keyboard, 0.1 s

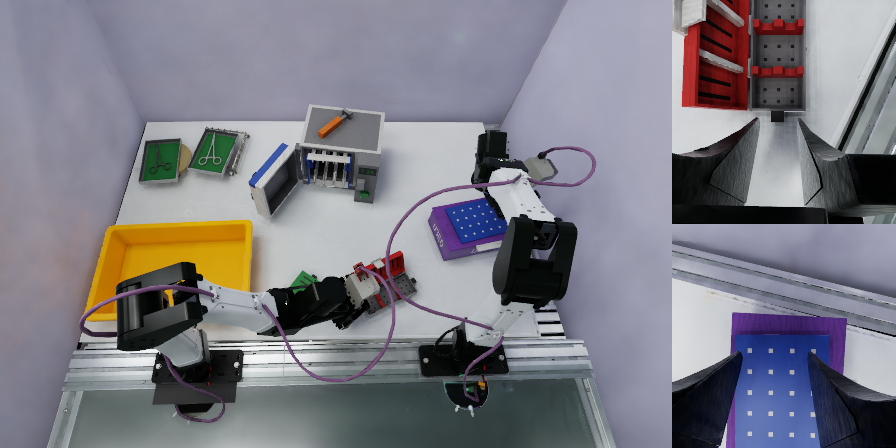R 445 830 540, 73 65 22, 27 2 -96, 60. L 66 905 295, 75 54 37, 44 0 -90, 35. Camera 956, 1 87 49, 100 -1 0

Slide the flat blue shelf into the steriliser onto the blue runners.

R> d5 f5 L> f6
